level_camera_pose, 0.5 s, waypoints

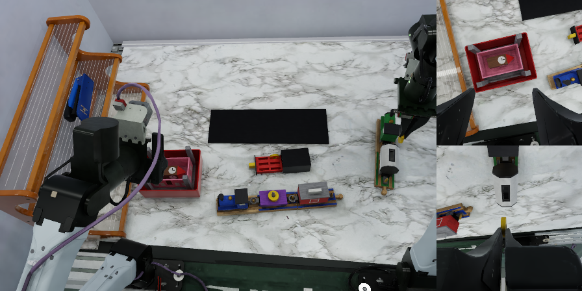R 337 706 417, -1 100 -2, 97 0 -24, 5. L -227 644 349, 21 64 74, 96 -1 -26, 70. Camera 865, -10 86 50, 99 12 0
R584677354499600498597500476005 L443661337521564574596499474070

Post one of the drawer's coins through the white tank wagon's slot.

R584677353500600495597499477000
